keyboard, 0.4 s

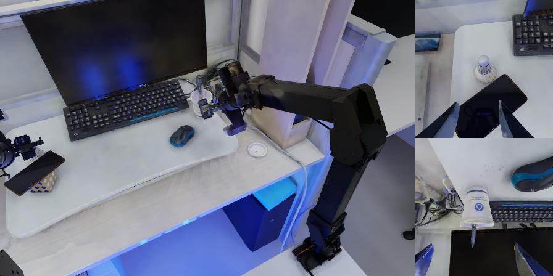R 27 558 688, -34 68 65, -88 0 -47, 87. L -488 528 462, -31 66 68, 91 -1 42, 45. Camera 688, 0 72 70, 100 0 0

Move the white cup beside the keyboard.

R> r2 s2
